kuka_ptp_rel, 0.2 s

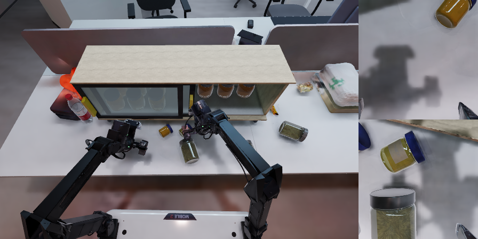R joints 29 110 103 -62 1 15, 392 -82 149, 27 17 -95, 26 -96 -10, 88. L joints -17 79 67 -47 -1 -1, 332 204 155, 45 -14 -88, -28 -96 1, 88. Camera 6 -15 891, 52 2 -85, 2 -100 -1

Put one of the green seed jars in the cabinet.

R: PTP_REL {A1 1.28, A2 3.50, A3 5.24, A4 -5.62, A5 -1.59, A6 1.04}
R: GRIP(88.6)
L: GRIP(88.6)
